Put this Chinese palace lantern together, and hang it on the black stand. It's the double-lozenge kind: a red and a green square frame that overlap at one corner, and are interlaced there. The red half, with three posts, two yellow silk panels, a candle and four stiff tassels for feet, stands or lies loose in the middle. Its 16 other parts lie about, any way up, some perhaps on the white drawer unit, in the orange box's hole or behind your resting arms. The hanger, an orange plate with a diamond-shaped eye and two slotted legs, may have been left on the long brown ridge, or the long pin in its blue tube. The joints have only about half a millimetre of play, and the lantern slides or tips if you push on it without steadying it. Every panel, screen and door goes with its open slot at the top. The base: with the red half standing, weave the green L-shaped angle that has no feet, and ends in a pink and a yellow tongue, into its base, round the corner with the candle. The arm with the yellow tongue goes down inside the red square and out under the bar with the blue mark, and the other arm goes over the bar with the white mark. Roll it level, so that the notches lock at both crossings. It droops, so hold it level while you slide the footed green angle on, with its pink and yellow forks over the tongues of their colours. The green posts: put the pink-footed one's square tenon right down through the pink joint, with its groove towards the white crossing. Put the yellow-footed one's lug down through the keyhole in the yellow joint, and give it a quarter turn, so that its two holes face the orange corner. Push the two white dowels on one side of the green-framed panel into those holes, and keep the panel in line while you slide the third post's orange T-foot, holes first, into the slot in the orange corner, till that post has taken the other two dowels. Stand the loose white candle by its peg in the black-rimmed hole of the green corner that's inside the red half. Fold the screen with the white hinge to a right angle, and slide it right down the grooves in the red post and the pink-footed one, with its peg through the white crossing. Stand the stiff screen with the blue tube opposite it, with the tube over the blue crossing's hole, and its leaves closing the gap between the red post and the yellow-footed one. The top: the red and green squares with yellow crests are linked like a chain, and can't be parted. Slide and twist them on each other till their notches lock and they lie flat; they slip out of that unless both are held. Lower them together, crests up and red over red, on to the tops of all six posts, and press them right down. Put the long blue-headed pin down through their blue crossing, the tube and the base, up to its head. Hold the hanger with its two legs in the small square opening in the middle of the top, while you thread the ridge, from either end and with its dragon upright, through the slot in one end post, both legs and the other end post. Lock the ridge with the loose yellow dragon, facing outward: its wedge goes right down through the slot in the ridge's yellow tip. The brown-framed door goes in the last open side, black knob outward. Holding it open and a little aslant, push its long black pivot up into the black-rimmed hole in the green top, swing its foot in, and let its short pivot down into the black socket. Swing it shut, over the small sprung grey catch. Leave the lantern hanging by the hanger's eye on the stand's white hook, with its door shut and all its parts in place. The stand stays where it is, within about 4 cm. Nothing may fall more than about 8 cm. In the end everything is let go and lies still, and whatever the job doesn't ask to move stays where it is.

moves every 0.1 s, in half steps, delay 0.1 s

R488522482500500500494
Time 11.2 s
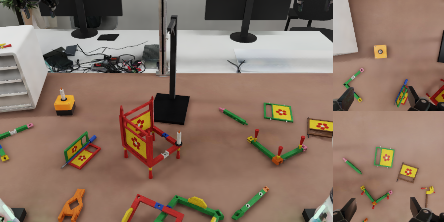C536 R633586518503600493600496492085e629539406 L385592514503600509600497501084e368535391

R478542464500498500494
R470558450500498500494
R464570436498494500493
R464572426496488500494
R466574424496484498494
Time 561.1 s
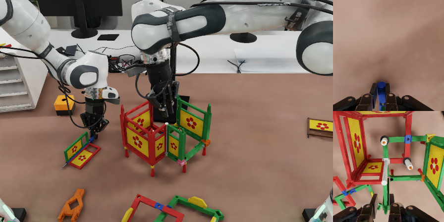C536 R501645440521596480569500572019e580550385 L424704479488597478589501455014e378556429

L522504546
L518506540
L512504532
L510502530
L508502530
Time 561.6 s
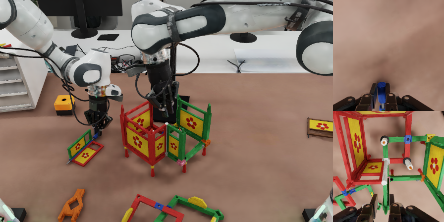C536 R501645440521596480569500572019e580550385 L427704484490597479589500455014e379558431

L508502530
L508502530
L506502526
L504502520
L502502516
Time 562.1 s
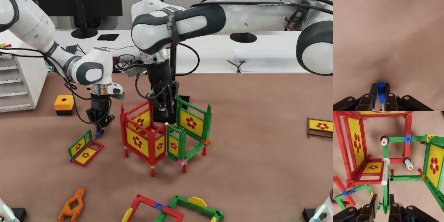C536 R501645440521596480569500572019e580550385 L428704486490597480590500456014e379560433

L500502514
L500502512
L498502512
L498502508
L498502506
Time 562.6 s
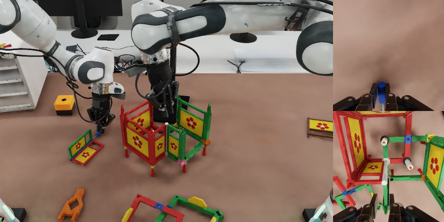C536 R501645440521596480569500572019e580550385 L429704488489597479589500455014e380561434

hold
hold
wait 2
L506502514
L514502530
L522502544
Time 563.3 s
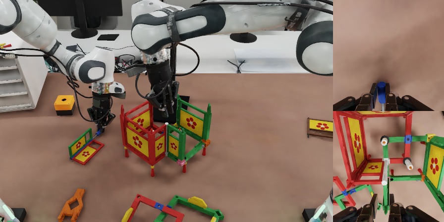C536 R501645440521596480569500572019e580550385 L429704489489597478589501455014e380562434

L530502552
L534502554
L536502554
L536502554
L536502554
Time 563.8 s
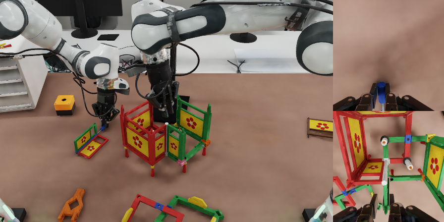C536 R501645440521596480569500572019e580550385 L432704498488597479589501455014e382567438

L536502556
L536502556
L536502556
L538502558
L538502558
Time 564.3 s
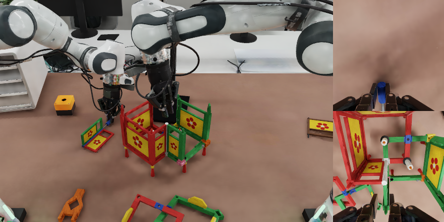C536 R501645440521596480569500572019e580550385 L437704507488597478589501455014e385574442

L540502558
L538502556
L536502550
L532502544
L526504532
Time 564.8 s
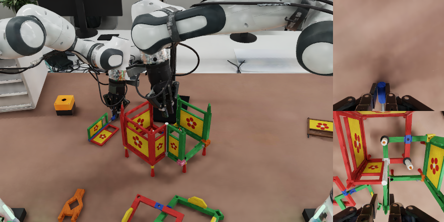C536 R501645440521596480569500572019e580550385 L441704516487597478589502455014e389582445

L524504528
L522504526
L522504526
L524504526
L524504526
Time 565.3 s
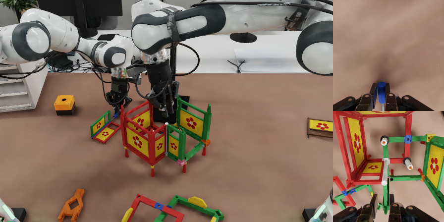C536 R501645440521596480569500572019e580550385 L443704519487597478589502455014e391587446

L522504524
L520504518
L518504514
L516504510
L514504508
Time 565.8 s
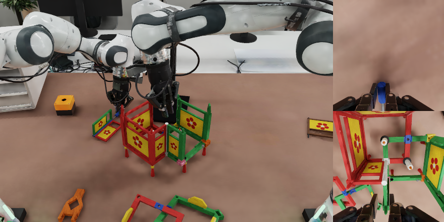C536 R501645440521596480569500572019e580550385 L444704522487597478589502455014e392590447

L514504508
L514504506
L512504506
L512504504
L510502502
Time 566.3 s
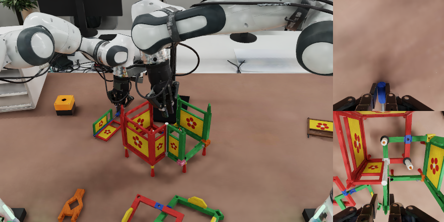C536 R501645440521596480569500572019e580550385 L445704523487597478589501455014e393591447

L510502502
L508502500
L508502500
L508502500
L508502500
L508502500
L508502498
L506502498
L506502498
L506502498
L506502498
L506502498
L506502498502500496514
L506502498502500496512
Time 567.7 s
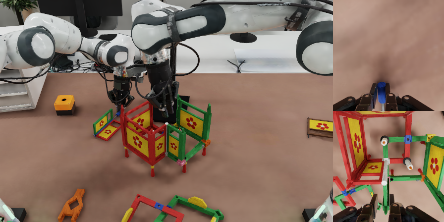C536 R501645440521596480569500572019e580550385 L445704523488597478589501455014e393591447

L506502498500498496512
L502500494
L498494492
L498494492
L498494492
L498494492
L498494492
L498494492
L498494492
L498494492
L498494492
L498494492
L498494492
L498494492
L498494492
L498494492
L498494492
L498494492
L498494492
L498496492
L498496492
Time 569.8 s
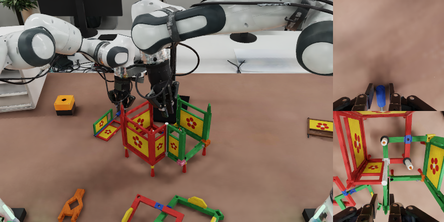C536 R501645440521596480569500572019e580550385 L446705524489597479589500455026e393592447

L498494492
L498494492
L498494494
L498494494
L500494496
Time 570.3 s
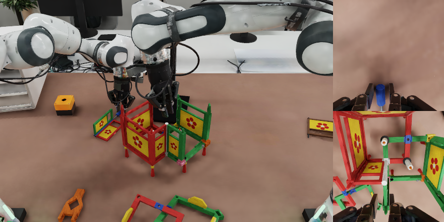C536 R501645440521596480569500572019e580550385 L446705523490597478590499455026e392592448

L500496498
L500496502
L500496504
L500496506
L500496506
L500496504
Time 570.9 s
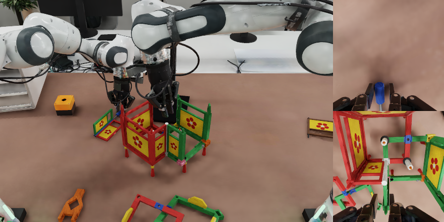C536 R501645440521596480569500572019e580550385 L446705522490597478589499455026e392591447

L500498504
hold
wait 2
R498494500498516500500 L504472508
R498488500496532500500 L508442514
R496480500492546500500 L510416520
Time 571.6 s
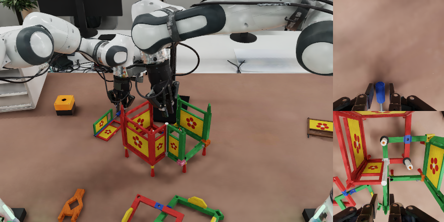C536 R501645441520596480571500571019e580550385 L446704523490597478590499455026e392590447

R494472494490554502500 L514398524
R494466490488552502505 L502406496502502504500
R494462486488550502505 L490422468502502506500
R494462482488544502505 L480442448500502508500
R494458480488542504500 L468454424498502508500
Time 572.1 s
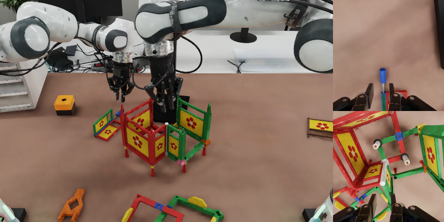C536 R501642443514595473587501549024e581550387 L446688524489597480590501456026e391583444

R496454480488542504500 L460458414498502508500
R496452478488540504500 L456462414
R498450478488542504500 L456462414502500504500
R496448478488542504500 L454464412
R498452476486540504500 L458466414504500504500
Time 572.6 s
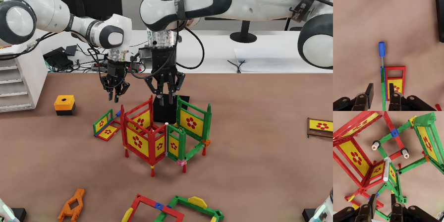C536 R499636443507595469596502528024e583548388 L441680511484596478589504455026e387568437

R498450476486542504506 L456472410
R498448474486542504506 L456476408
R498452474486540504506 L460482416
R500446472486544506500 L470488442
R498440470484550506500 L482492468
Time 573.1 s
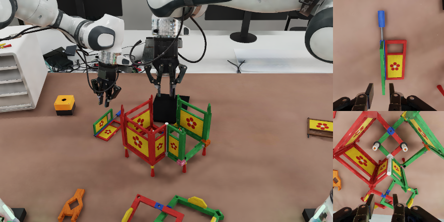C536 R498628444498594466600504506030e587546388 L433675496482596478589506455026e382555427

R498436468484554506500 L494496488
R498434468484556506500 L504500500
R496436468484558508506 L508500502
R496440468484558508506 L506500504
R496446468482558508507 L504498504
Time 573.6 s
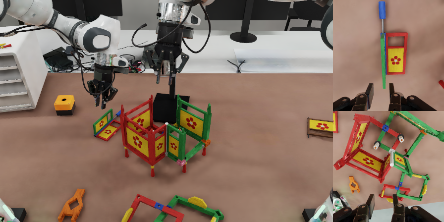C536 R497617444487593465597504475033e594542388 L431675493482596479589507455026e381552424

R496450466482558508500
R498466468484542508500
R500470466484540508500
R502476470486540508500
R502480472486536506500
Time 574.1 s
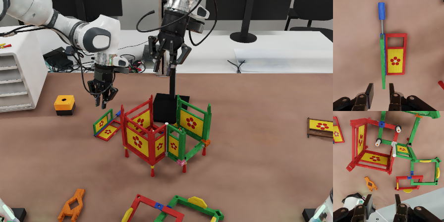C536 R495609443474591467585505448038e602538387 L432675493483596480589506455026e381552424

R506482470486536504500
R508482472488536504500
R508484474488536504500
R508486472488542504500
R508488470486546504500
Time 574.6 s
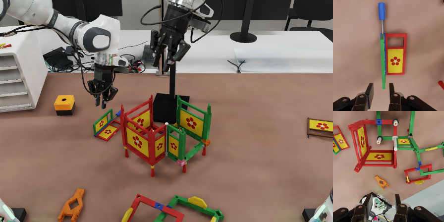C536 R493605443466589471572505430038e610536387 L432675493483596480589506455026e381552424

R508492468484552504500
R508498466484552506500
R510502466486538504500
R514504466488522504500e552494498
R514506470490510502500
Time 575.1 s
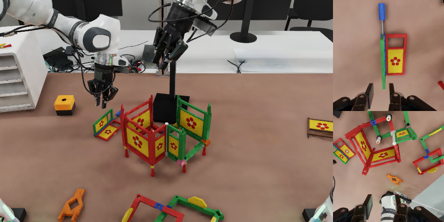C536 R492602443457588478550503413038e618534388 L432674493483596480589506455026e381552424

R514506478492506502500
R512508482492506502500
R510506482492506502500
R508504482494504502500
R506500484494502504500
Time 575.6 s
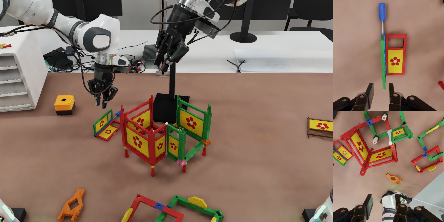C536 R493603441457587478547501412038e621534388 L432674493483596480589506455026e381552424

R504498490
R502498496
hold
R496500500
R494500502
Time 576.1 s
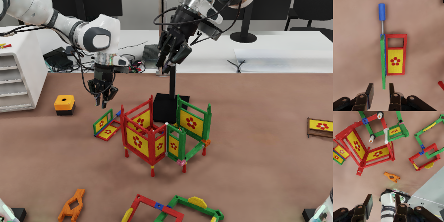C536 R495603439455586476546499411038e623534388 L432674493483596480589506455026e381552424

R496502502
R496502504
R496502504
R496502504
R496502504
R496502504
R496502504 L498522496
R496502504 L496540492
R496502504 L492558490
R496502504 L490566490
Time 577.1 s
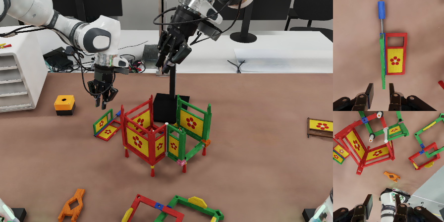C536 R494603439455586476546499411038e623534388 L432676492483596479589506455026e381552424

R498500504 L488558494
R498498504 L484550496
R498498504 L482542498506502502500
R498496504 L480536500508502502500
R500498502 L480532500508502502500
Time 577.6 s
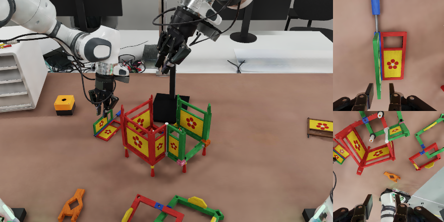C536 R494603439455586476546500411038e623534388 L432685490484596476589504455026e381556428

L480528502508502504500
L480528502508502504500
L480528502508502504500
L480530502510504504500
L480526502510504504500
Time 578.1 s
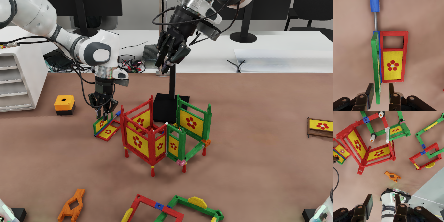C536 R494603440455586476546500411038e622534388 L432688489485596475590503456026e381557429

L480520504510504504500
L480514506510504504500
L480512508510504504500
L480510508510504506500
L480510508510504506500
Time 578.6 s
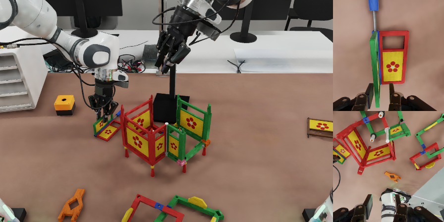C536 R494603440455586476546500411038e622534388 L431690489485596476590503456026e381557429

L484508504508504504500
L490504500504502502500
L492498500
L494494500
L496492502
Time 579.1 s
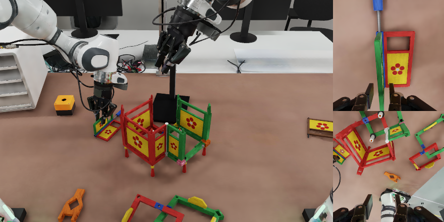C536 R494603439455586476547500411038e622534388 L429692490483596479589505455026e381557429

L498492500
L500494498
L500496498
hold
hold
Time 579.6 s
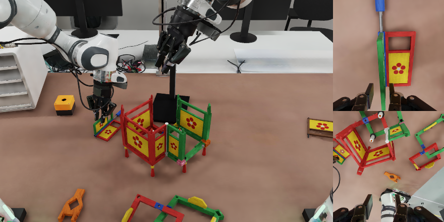C536 R494603440455586476546500411038e622534388 L429691490483596479589506455026e381556429

hold
L500502498500500500474
L502500498500500500474
L502500498500500500476
L502500500500500500492
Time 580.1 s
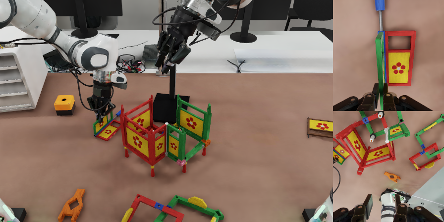C536 R494603440455586476546500411038e622534388 L429691490483596479589506455007e381556429

L502500500500500500493
L502500500500500500493
L502500500500500500493
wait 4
L500480502
L500460502
L500440500
L500426498
L502440494
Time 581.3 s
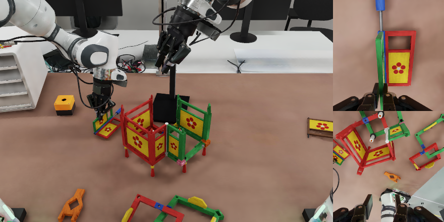C536 R494603440455586476546500411038e622534388 L429688491482597481589508455006e381555427

L506460490
L508482486494500496493
L508496484492500496493
L508500486492500496493
L504500492494500496493
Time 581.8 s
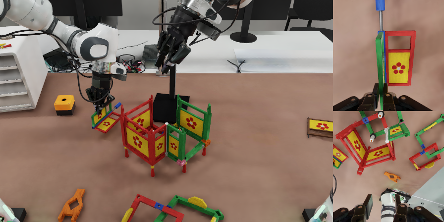C536 R494603440455586476546500411038e622534388 L429681490481596481589509455006e381552424

hold
hold
hold
hold
hold
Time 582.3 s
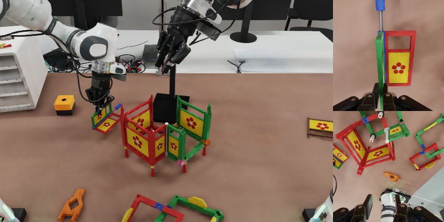C536 R494603440455586476546500411038e622534388 L429681489483596479589506455006e380552424

L504502502
L504502502
hold
hold
hold
hold
hold
L502500504
L502500504
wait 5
L498472496500504502493
L498446494502508504493
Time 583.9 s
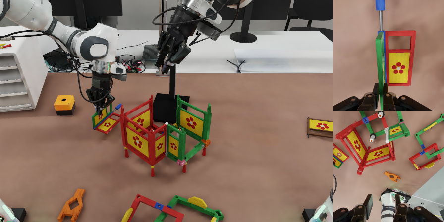C536 R494603440455586476546500411038e622534388 L429681490483596479589506455006e380552424

L498422486502512506493
L496406480504514506493
L492400472506514506493
L488400466506514506493
L486404456506514506493
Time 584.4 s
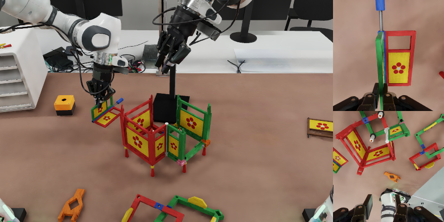C536 R494603440455586476546500411038e622534388 L430670488479596480586509450006e380549419

L486410448504514506493
L484418440504512504493
L482422436504512504493
L480424434504512504493
L480426432506512504493
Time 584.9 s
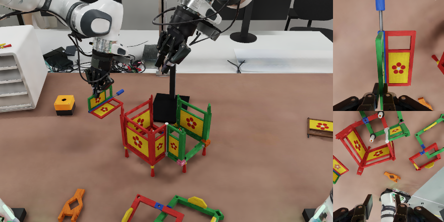C536 R494603439455586476547500411038e622534388 L431654481475595483582511444006e380542408

L480428428506512504493
L480430426506510504493
L480432424506510504493
L480434426506510504493
L480436424506512502493
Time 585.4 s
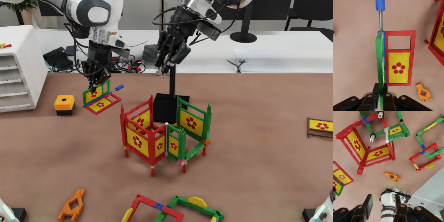C536 R494603439455586476547500411038e622534388 L432641471472595485578513439006e379537395

L482440424506512502493
L482442424506510502493
L482444422506510502493
L482448424506510502493
L484452424506510500493
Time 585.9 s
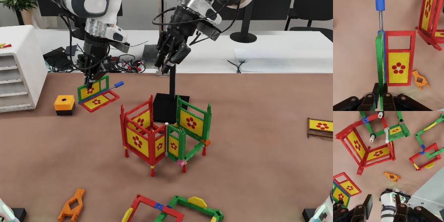C536 R494603439455586476547500411038e622534388 L433629458471595487574514434006e378534381

L484454424506510500493
L486456424506510500493
L488456424506510500493
L490458422506510500493
L492460422504512500493
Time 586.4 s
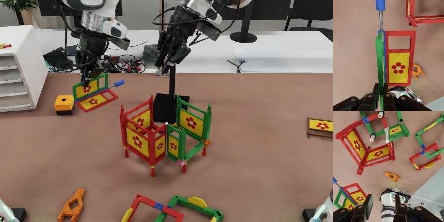C536 R494603439455586476547500411038e622534388 L434619445470595490570514430006e376534368

L494462422504512498493
L498464422504512498493
L500468424504512498493
L506470424504512498493
L510472426504514496493
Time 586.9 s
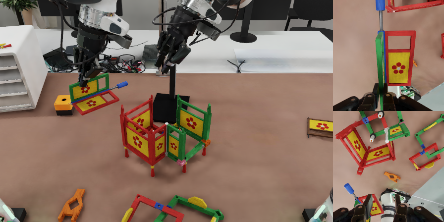C536 R494603439455586476547500411038e622534388 L438611431469595491564514424006e373535358

L522474432502516496493
L530476438502518494493e478506472
L522482460502512496493
L530486474500512494493
L534490486498510494493
